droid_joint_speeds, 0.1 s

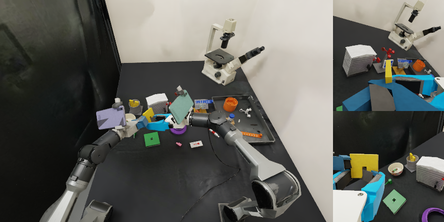R joints 23 83 -67 73 44 69, 342 74 261, 32 86 -40, 84 -45 -30, 67. L joints -14 59 -61 -28 29 135, 349 101 312, 85 -44 -28, -30 -86 42, 9. Camera -112 -6 858, 66 1 -75, 1 -100 -1

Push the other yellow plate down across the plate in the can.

[0.00, 0.00, 0.00, 0.00, 0.00, 0.00, 0.38, -0.02, -0.01, 0.03, 0.02, -0.03, -0.02, 1.00]
